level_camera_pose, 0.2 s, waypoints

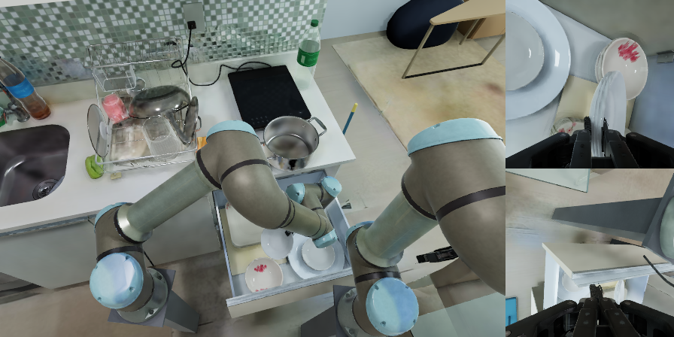R 550 906 258, -53 85 3, -81 -50 -32, 0. L 175 1149 433, -38 90 -22, -78 -44 -45, 12. Camera 949, 2 84 55, 100 -2 0
R638726314447585503419450468000 L544787358462590478422456455012

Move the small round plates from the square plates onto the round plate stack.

R638726314447585503419450469000 L548787357466590474428457445000
